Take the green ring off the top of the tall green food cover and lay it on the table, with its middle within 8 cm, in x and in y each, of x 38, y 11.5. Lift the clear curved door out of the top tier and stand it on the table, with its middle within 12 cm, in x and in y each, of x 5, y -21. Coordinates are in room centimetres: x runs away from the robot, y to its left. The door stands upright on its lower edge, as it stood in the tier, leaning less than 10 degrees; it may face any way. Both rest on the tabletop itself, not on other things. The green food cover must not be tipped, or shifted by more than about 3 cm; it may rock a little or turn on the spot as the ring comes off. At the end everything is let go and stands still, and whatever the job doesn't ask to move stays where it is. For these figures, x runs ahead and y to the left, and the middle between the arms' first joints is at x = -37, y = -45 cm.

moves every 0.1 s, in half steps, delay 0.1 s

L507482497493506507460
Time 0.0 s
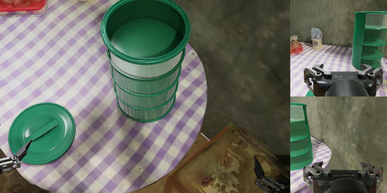C561 R583688313492529595600503508103e595661151 L415682328543526587590500456102e424666185

L511462492488512514460
L522430489484522524460
L528420486477528529462
L542408492478532535474
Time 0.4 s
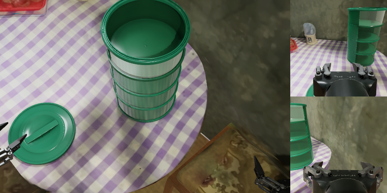C561 R583688313492529595600503508103e595661151 L418672325549544575582505443050e412656188

L551412496480534537486
L566416502484536538500e389376559
L574422508489534541500e402364570
L587434514493534541500
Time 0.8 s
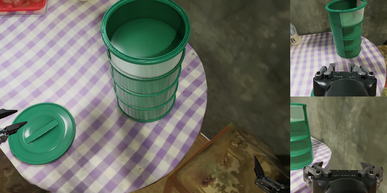C561 R583688313492529595600503508103e595661151 L431654326549566556563517424036e390634201

L598438522498536538500
L603448528504534537500
L602458532509532536500
L606468533511532532500
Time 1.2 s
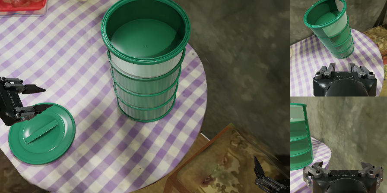C561 R583688313492529595600503508103e595661151 L451643332542578547536533413036e381606220

L604472537513530530500
L604480537516528529500
L605484539518528529500
L603490539516528525500
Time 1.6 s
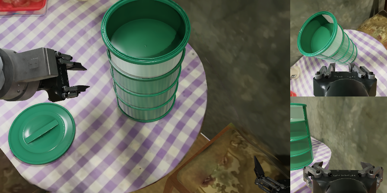C561 R583688313492529595600503508103e595661151 L473638341535580548509548413036e385578239

L601488540519526523500
L578492535515518519500
L561494524510516514500
L530498515505508507500e529464521
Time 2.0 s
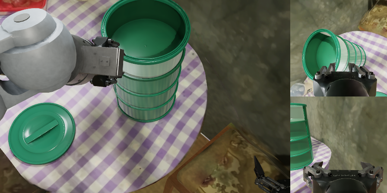C561 R583688313492529595600503508103e595661151 L490636347531580552489557419036e395562253

L509498507e512478504
L498498502
hold
hold
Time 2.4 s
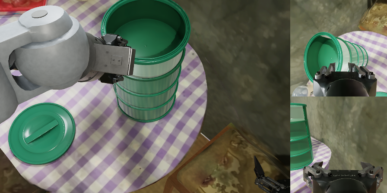C561 R583688313492529595600503508103e595661151 L491636348531579552488558419036e398559256

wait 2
L508520515
L516540529
L515548531
L515542531e531484533
L512532524e529480523
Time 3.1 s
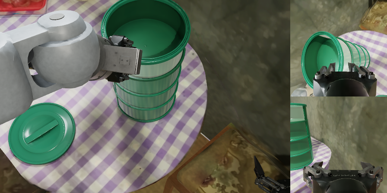C561 R583688313492529595600503508103e595661151 L495644354532579552488558419036e402559261

L503526519
L500514510
L499506504
hold
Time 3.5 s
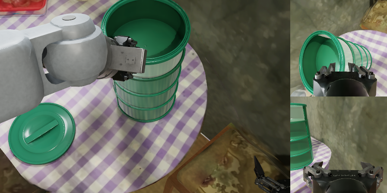C561 R583688313492529595600503508103e595661151 L496647357531579552487558419036e405557264

hold
hold
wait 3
L500500500500500500465
L500500500500500500465
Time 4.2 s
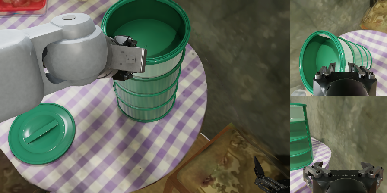C561 R583688313492529595600503508103e595661151 L496647357531579552487558419024e405557264

L500500500500500500477
L500500498498500500490
L500500498498500500490
L500500498500500500490
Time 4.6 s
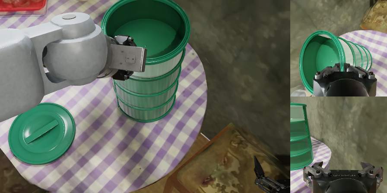C561 R583688313492529595600503508103e595661151 L496647357531579552488558419012e405557264

L500496498496500499490
L500492498494500499490
L500484500490500498490
L502476502488500500490e522466499
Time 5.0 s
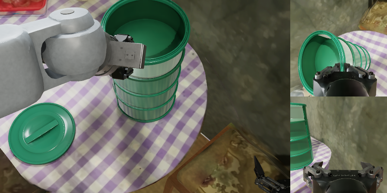C561 R583688313492529595600503508103e595661151 L496646356532582548488554416012e407555265

L501468506490500500490e529460498
L500462512490500500490
L497460516490498498490
L497462518490498498490
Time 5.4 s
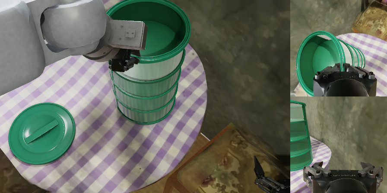C561 R583688313492529595600503508103e595661151 L496641355531587539487544411011e411550265

L498464514498500498490
L498468512508498499490e504478485
L497474506518498501490e492482472
L500480498526502502490
